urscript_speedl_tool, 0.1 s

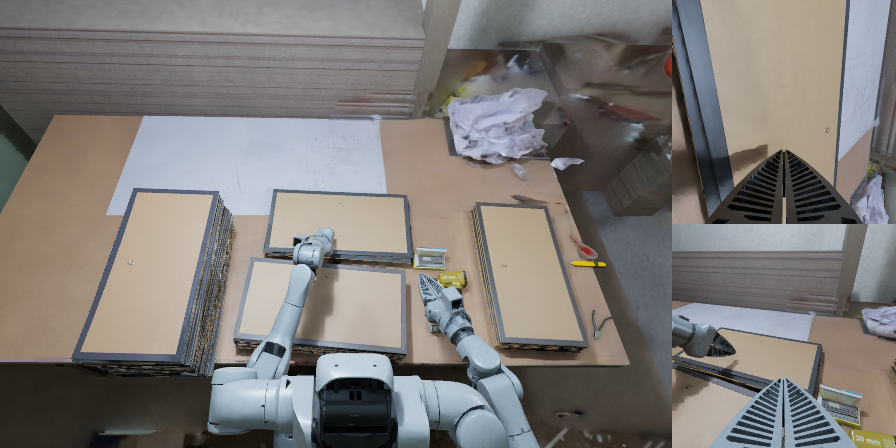R 299 1100 491, -26 42 87, 96 0 28, 0. L 18 1282 752, 23 72 66, 7 -68 73, 0. Camera 1379, 2 85 53, 100 -3 0

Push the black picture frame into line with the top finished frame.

speedl(in_tool([0.000, 0.000, 0.000, 0.00, 0.00, 0.00]), a=5) # right
rq_move(255) # right
speedl(in_tool([-0.022, 0.031, -0.097, -0.35, -0.10, -0.03]), a=5) # left
rq_move(170) # left
